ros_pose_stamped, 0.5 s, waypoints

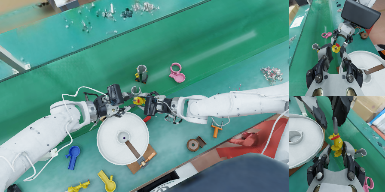R 426 -75 195, 61 72 -33, 79 -54 29, 36. L 420 -39 257, -6 -92 -38, -98 12 -14, 22. Camera 216 4 910, 29 -14 -95, -44 -90 0
right_pose: {position: {x: 0.4257, y: -0.0753, z: 0.1953}, orientation: {x: -0.679, y: -0.452, z: -0.556, w: 0.157}}
right_gripper: {position: 0.0358}
left_pose: {position: {x: 0.4201, y: -0.0388, z: 0.2572}, orientation: {x: 0.523, y: -0.646, z: 0.410, w: 0.377}}
left_gripper: {position: 0.0224}

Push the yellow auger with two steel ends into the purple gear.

right_pose: {position: {x: 0.4259, y: -0.0755, z: 0.1951}, orientation: {x: -0.680, y: -0.452, z: -0.556, w: 0.157}}
right_gripper: {position: 0.0004}
left_pose: {position: {x: 0.4196, y: -0.0483, z: 0.2543}, orientation: {x: 0.523, y: -0.646, z: 0.409, w: 0.377}}
left_gripper: {position: 0.0000}
